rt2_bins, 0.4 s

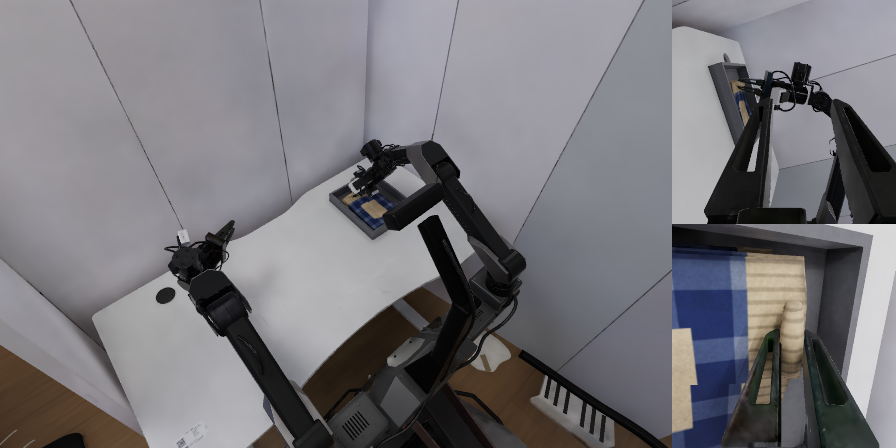R 567 -282 52, 46 35 -81, 87 1 50, 12. L 537 197 236, 48 -88 4, -27 -10 96, 34. Camera -181 390 1019, 52 -41 -75, -63 -78 -2

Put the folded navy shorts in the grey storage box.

0 128 128 127 128 128 128 159 128 128 128 128 128 128 160
